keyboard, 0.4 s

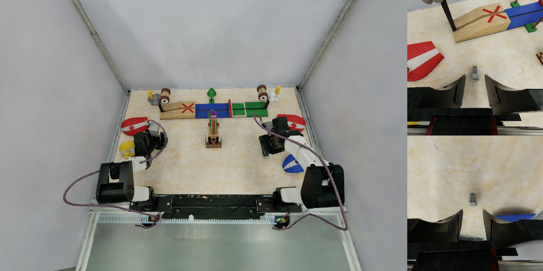R 302 906 403, -8 94 33, 97 0 25, 50. L -271 909 502, 25 43 87, 96 -1 -27, 49. Camera 972, -3 87 49, 100 4 0

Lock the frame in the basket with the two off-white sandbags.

R> d1 x1 L> x1
